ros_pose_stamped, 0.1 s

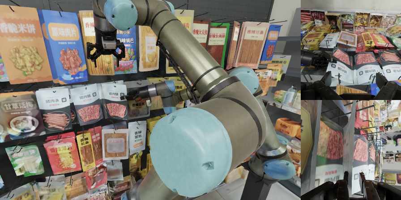R 493 388 1008, 44 86 -25, -89 45 0, 24. L 307 485 1229, 51 1 -86, -2 100 0, 88. Camera -380 558 1317, 87 -35 -35, -38 -93 0
right_pose: {position: {x: 0.4927, y: 0.3884, z: 1.0083}, orientation: {x: -0.416, y: 0.673, z: 0.320, w: 0.522}}
right_gripper: {position: 0.0237}
left_pose: {position: {x: 0.3070, y: 0.4855, z: 1.2286}, orientation: {x: -0.009, y: 0.964, z: 0.003, w: 0.267}}
left_gripper: {position: 0.0875}

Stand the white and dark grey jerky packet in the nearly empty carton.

right_pose: {position: {x: 0.4936, y: 0.3884, z: 1.0060}, orientation: {x: -0.418, y: 0.675, z: 0.318, w: 0.518}}
right_gripper: {position: 0.0003}
left_pose: {position: {x: 0.3070, y: 0.4855, z: 1.2285}, orientation: {x: -0.009, y: 0.964, z: 0.003, w: 0.267}}
left_gripper: {position: 0.0876}
